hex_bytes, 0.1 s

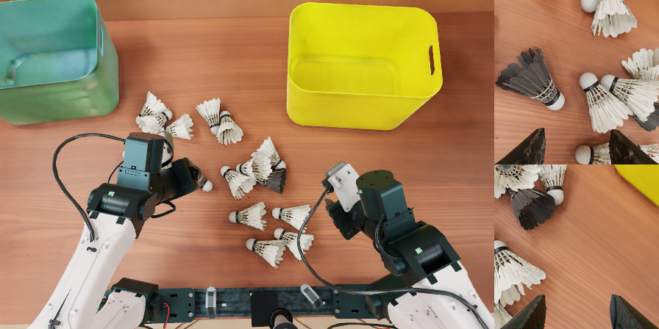R 177 767 187, -27 80 54, 80 -13 59, 40. L -131 773 234, 33 84 43, 87 -44 21, 40. Camera 908, -1 95 32, 100 1 0

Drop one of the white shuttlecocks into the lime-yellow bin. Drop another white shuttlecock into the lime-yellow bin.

86B74285A8D46A56C88FB80D86286E9186DE6F990E
